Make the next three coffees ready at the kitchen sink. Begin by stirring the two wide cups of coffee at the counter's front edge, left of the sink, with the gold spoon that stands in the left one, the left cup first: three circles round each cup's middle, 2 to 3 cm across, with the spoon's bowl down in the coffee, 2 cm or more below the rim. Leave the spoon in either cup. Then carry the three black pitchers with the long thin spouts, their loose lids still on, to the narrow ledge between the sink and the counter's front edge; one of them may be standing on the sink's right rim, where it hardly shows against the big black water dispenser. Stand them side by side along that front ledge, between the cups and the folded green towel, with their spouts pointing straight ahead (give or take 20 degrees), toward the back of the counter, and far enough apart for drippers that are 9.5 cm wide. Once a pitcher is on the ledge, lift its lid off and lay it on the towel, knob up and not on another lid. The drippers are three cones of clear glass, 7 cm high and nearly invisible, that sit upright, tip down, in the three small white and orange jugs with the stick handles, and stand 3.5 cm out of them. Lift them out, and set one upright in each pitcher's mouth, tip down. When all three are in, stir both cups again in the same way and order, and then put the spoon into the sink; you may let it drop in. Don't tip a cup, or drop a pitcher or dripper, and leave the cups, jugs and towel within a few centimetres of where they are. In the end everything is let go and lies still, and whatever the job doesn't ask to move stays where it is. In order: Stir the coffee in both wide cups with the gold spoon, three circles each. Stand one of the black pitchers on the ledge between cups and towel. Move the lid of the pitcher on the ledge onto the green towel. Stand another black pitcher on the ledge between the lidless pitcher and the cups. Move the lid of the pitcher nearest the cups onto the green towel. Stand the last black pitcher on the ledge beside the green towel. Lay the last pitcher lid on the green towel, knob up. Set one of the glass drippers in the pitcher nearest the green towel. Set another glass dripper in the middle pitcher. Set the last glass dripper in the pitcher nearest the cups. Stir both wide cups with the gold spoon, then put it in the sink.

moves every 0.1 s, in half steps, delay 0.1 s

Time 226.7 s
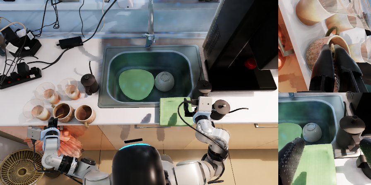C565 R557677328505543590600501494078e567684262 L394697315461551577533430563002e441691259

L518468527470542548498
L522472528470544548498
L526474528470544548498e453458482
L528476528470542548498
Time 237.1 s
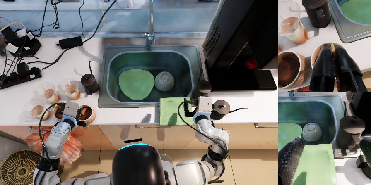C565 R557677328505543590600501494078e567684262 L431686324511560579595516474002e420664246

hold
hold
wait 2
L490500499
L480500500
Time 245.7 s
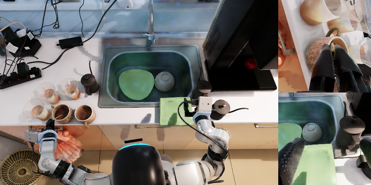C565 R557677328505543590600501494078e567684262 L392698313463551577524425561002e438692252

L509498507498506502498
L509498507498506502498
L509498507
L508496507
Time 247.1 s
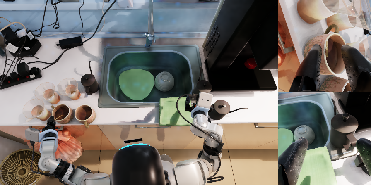C565 R562680333523546586596504472067e563686267 L394697312464552578526426562027e439692252

R545542540489576511491 L515478463e514510503
R540536521487576509489 L508486479e513506513
R535530509487574509492 L501494488
R527524492489572507490 L499502492
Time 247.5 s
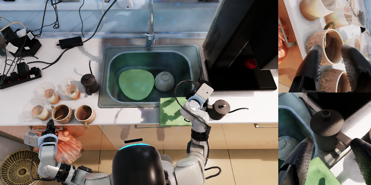C565 R569687340553555565574508433051e553687277 L396693308464551578526425561027e440693252

R528520480489572507494 L500504496
R533512462488576503492
R523508458488576505494 Le507502517
R516506453488574505492 Le507500519
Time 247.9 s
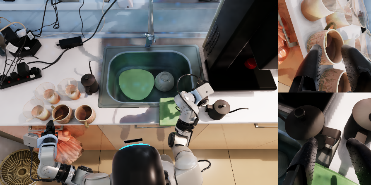C565 R572692336570563533537507408040e536686285 L396693307464551578526425561027e440693252

R514504453490572505495 L498504498
R509500463492558503495 L498508496
R502496472494544502500
R499492488498522498500
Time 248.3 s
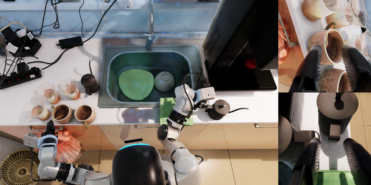C565 R575695328573569498497500400032e526680291 L396693307464551578526425561027e441693254

R496488500500508496500
R493484509502498494500
R491482513504496494500
R491480515506496494500
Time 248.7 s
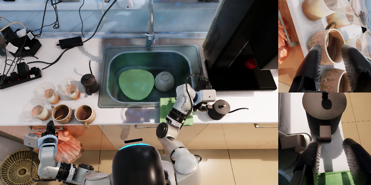C565 R576696326572569490488497401032e525678292 L396693307464552578526426562027e441693254

R491480515504494494500
R493482513504496496500
R495488508
R498494504
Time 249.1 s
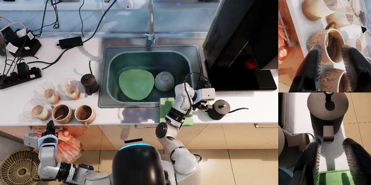C565 R575694327573568492490499401032e525678292 L396693307464552578526425561027e441693254

hold
hold
hold
R518526499500498498500
R534554497500498496500
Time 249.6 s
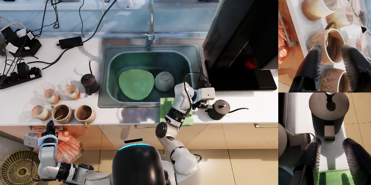C565 R575694327574567493490500400032e525678292 L396693307464552578526425561027e441693254

R546564498
R546556500500500498500e516510495
R530536498502500500469e506500500
R517520493498502500469
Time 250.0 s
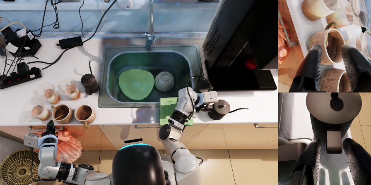C565 R581703327575566494492500400024e528681290 L396693307464552578526425561027e441693254

R506506496500502500483
R502508496498502500484
R502506496500502500484
R498490496
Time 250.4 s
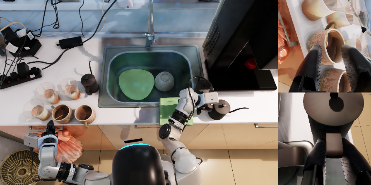C565 R583704327576565493491500400017e528680290 L396693307464552578526425561027e441693254

R492472495
R490460497
R492452501
R498464502e483478513
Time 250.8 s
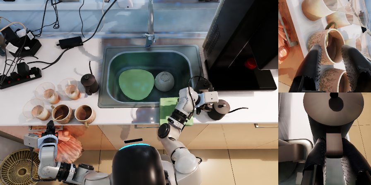C565 R581701327574566493491499400017e526679291 L396693307464552578526425561027e441693254

R502478502e485484509
R504490500
R506494496
R504490502
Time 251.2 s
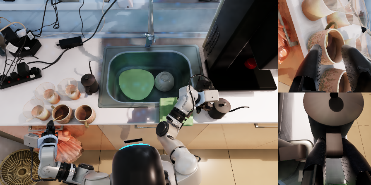C565 R581698327575566492491499400017e525677292 L396693307464552578526425561027e441693254

R502490502
R502492502
R502494502
R500494502
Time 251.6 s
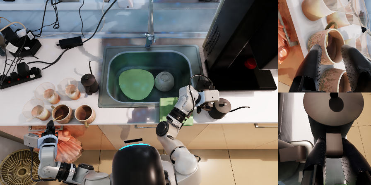C565 R581698327575566492491499400017e525677292 L396693307464552578526425561027e441693254

R500496502
hold
hold
hold
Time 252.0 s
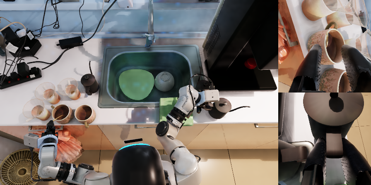C565 R581697327575565493491500400017e524677292 L396693307464552578526425561027e441693254

R500466504498488494490
R498432506499478486490
R487396511500462478490
R475380518500450474490
R443396530502438476490e470486500
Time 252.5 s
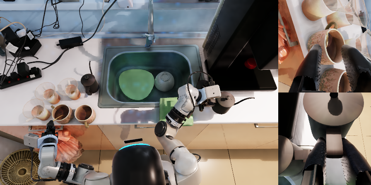C565 R580685329581558505505501400017e523676293 L396693307464552578526425561027e441693254

R419420540501430482490e464488495
R400458548499428490490
R397480554498428496490
R397504560496428500490
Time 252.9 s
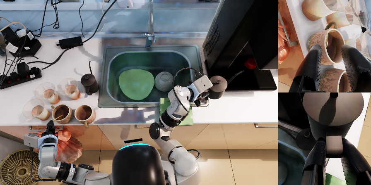C565 R567671336578549539544500410017e518674292 L396693307464552578526425561027e441693254

R405518559494432504490
R424524548492444503490
R441524537492456505490
R438534543492456503490
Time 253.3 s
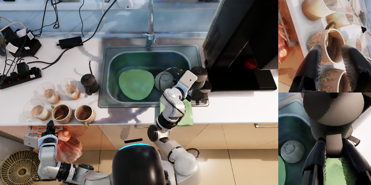C565 R552672344559551563573499432017e517675291 L396693307464552578526425561027e441693254

R458524529492466505490
R449528534491458507490
R431534535489444509490e561516509
R405548539485426513490
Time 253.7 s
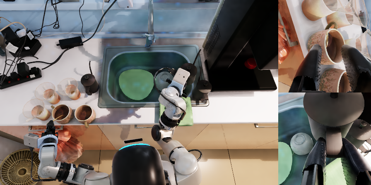C565 R545676350545553571586496449017e522677291 L396693307464552578526425561027e441693254

R384550519485422513490
R388546497487426511490
R400538468489436509490
R408530451493442508490
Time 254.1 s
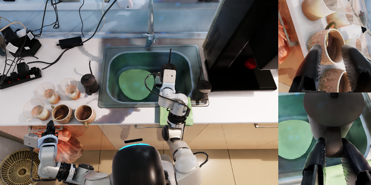C565 R528683353510561579599497490017e532680291 L396693307464552578526425561027e441693254

R413526435493450509490
R418520425495458508490
R414520417495466508490
R405526408495472508490
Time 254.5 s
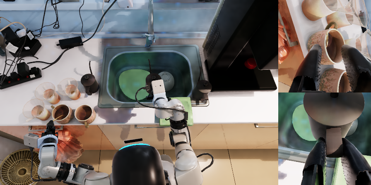C565 R514689342488563576598496518017e539684287 L396693307464552578526425561027e441693254

R408524417495482512490
R431518432495494510490
R452514450495502510490
R461510459495504510490
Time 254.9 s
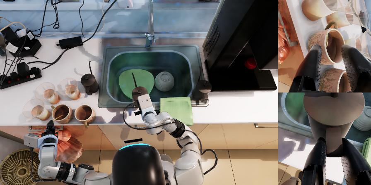C565 R500693328479565573595496531017e546682287 L396693307464552578526425561027e441693254

R466508467497506510490
R472506474497508508490
R472506474497510510490
R474506476495510510490
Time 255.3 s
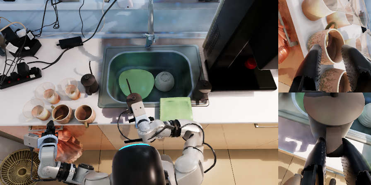C565 R494696321479565573595496531017e548672294 L396693307464552578526425561027e441693254

R474510474495510510490
R474510474493510508490
R470514474495510508490
R472522476493512508490
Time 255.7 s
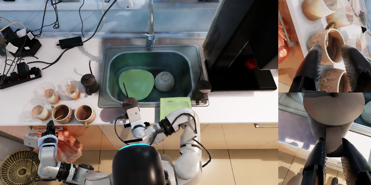C565 R489698316480565574595496530017e540659301 L396693307464552578526425561027e441693254

R479532486495512510490
R488534501497510510490
R487514507501506510490
R484500505501504510490
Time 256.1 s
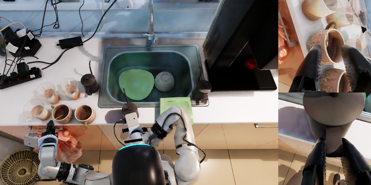C565 R488704313482566573596496526017e531657302 L396693307464552578526425561027e441693254

R486496501499504508490
R486496501497504508490
R488496499498502506490
R488496499496502506490
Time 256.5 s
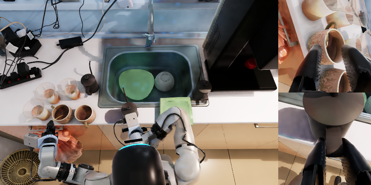C565 R487704314482565574596497526017e531658302 L396693307464552578526425561027e441693254

R490496499498502506490
R492496501
R494496502
R496496502
